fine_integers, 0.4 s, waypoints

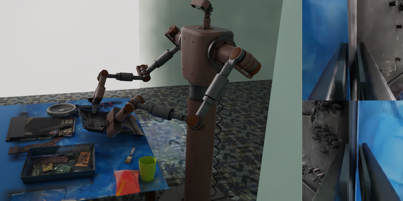R 624 -263 103, 40 62 -67, 15 -77 -62, 7. L 618 24 95, 34 -64 -69, -21 -76 61, 6. Camera 932 1683 888, -32 -88 -34, -94 34 0
62363,-26275,10269,-23817,-15,-5731,685,61809,2403,9496,23851,-1081,5252,644

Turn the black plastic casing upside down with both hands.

62776,-26315,19908,-22226,-1993,-11013,0,62860,2348,18293,22059,-3047,10463,0
